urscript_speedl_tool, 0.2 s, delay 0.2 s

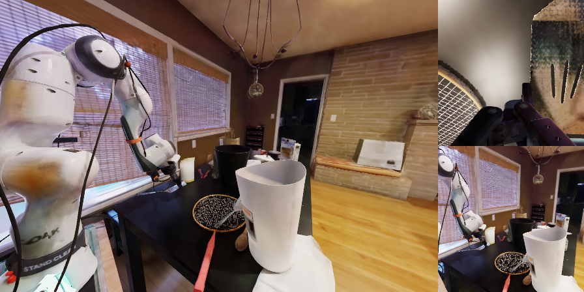R -238 425 782, 33 91 23, -56 0 83, 53. Camera 510, 0 21 98, 100 -1 0

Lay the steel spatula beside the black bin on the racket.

speedl(in_tool([-0.111, -0.070, 0.053, -0.05, 0.00, -0.15]), a=5)
rq_move(217)
